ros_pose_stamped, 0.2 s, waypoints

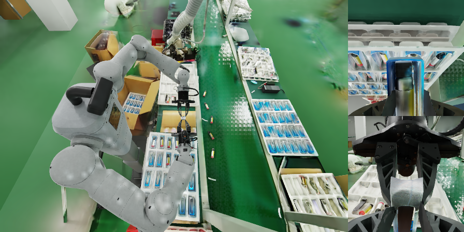R 359 135 169, 0 100 -3, 100 0 1, 24. L 359 172 152, 0 -83 -55, 100 0 -1, 25. Camera 307 -283 917, -1 52 -86, 100 0 -1
right_pose: {position: {x: 0.3590, y: 0.1349, z: 0.1686}, orientation: {x: -0.506, y: -0.510, z: -0.494, w: 0.490}}
right_gripper: {position: 0.0237}
left_pose: {position: {x: 0.3588, y: 0.1721, z: 0.1525}, orientation: {x: 0.622, y: 0.624, z: -0.337, w: 0.333}}
left_gripper: {position: 0.0251}

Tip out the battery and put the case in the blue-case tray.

right_pose: {position: {x: 0.3582, y: 0.1347, z: 0.1678}, orientation: {x: -0.506, y: -0.509, z: -0.492, w: 0.493}}
right_gripper: {position: 0.0134}
left_pose: {position: {x: 0.3585, y: 0.1711, z: 0.1529}, orientation: {x: 0.623, y: 0.622, z: -0.337, w: 0.334}}
left_gripper: {position: 0.0402}
